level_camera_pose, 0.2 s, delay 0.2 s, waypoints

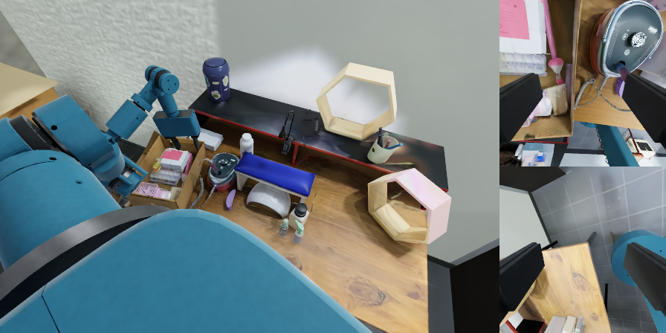R 563 631 -62, 18 96 20, -63 27 -73, 72. L -237 666 661, 14 99 -1, 98 -14 -10, 71. Base. Head 43 50. Camera 886, 1 77 64, 100 -1 0
R641658234518596520437527427072 L441667415514599499598486490071 B500500500 E500500

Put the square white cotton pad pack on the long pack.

L419674431517598498597482486072
